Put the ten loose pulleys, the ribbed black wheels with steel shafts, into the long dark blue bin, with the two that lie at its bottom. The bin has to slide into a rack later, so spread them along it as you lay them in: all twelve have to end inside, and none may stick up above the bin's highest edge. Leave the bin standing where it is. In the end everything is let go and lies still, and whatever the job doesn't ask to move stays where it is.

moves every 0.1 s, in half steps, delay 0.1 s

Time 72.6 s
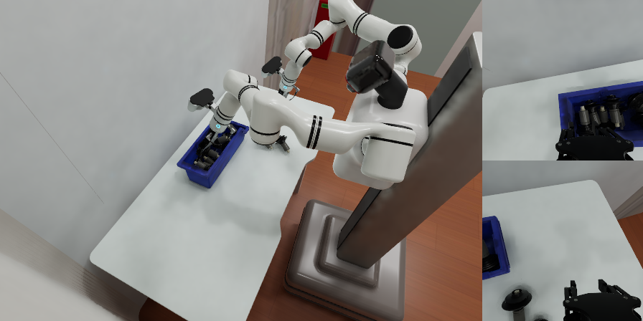C552 R542713490492594534570481569045e585615496 L468690408459591505551519584036e516604354

R468536363510498493500 L506480355500494489516
R471538362505496496500 L506492360500496489516
R477534379 L506524360499494487510
R483530392 L503546369500494489500
R487520427 L505566393500494489500
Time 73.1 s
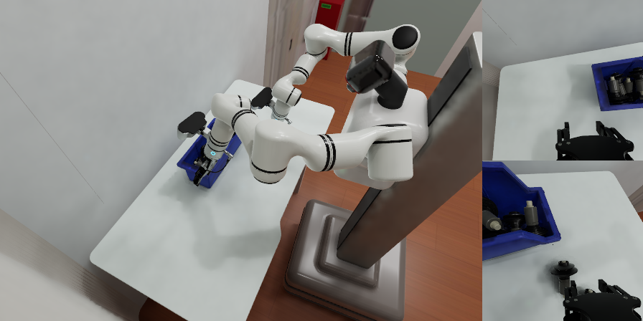C552 R535721462495592540570475567045e567625471 L471691378468595503551514585052e516599329

R493514450 L500572417500494489500
R497506477 L501556449500496491500
R500502489 L502538471
L501516493
L500506496
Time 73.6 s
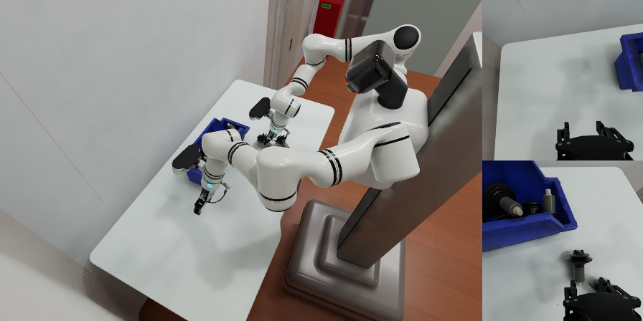C552 R534723454495592539569475568045e564628462 L471704362474597502549511586052e519604319

hold
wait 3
R498508505496502495507
R494518511489504490507
R494534520485508485505
R492546527481510482500
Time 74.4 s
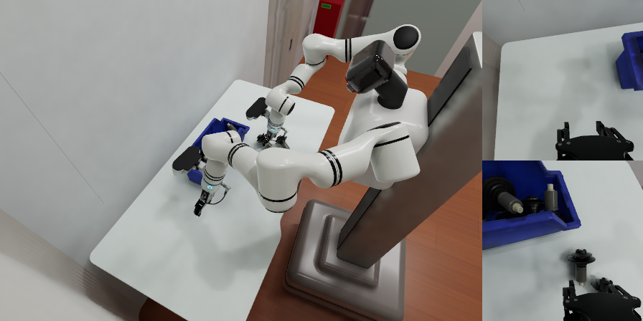C552 R533725455500594534568474569051e565629463 L471704362474597502549511586052e519604318

R498548525489508490500
R502546519497504497500
R501538513
R500530515
R500520511
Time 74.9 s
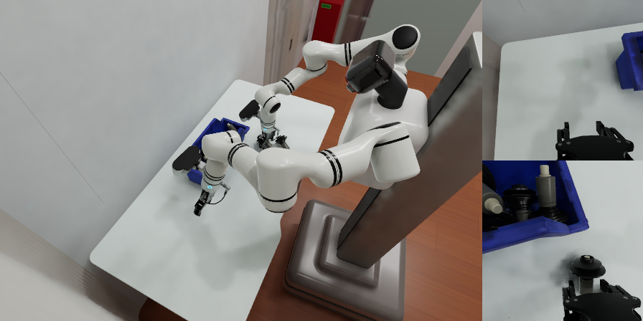C552 R531736461507596528568475569051e567634462 L471704362474597502549511586052e519604318

R501514508
R501508506502500499460
R502504504502502499460
R501500502500500500462
R501500502500500500473
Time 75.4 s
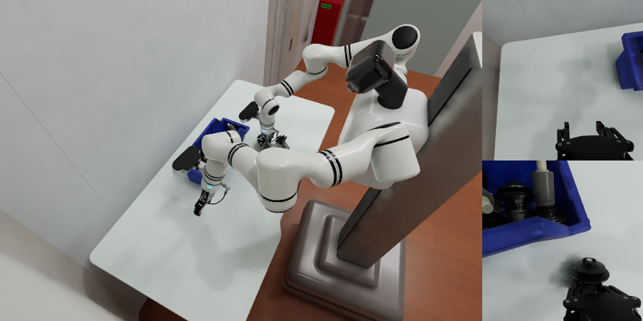C552 R532738461508596528568475568029e567635461 L471704362474597502549511586052e519604318

R502500504500500500473
R502500504501500502473
hold
R500500504
hold
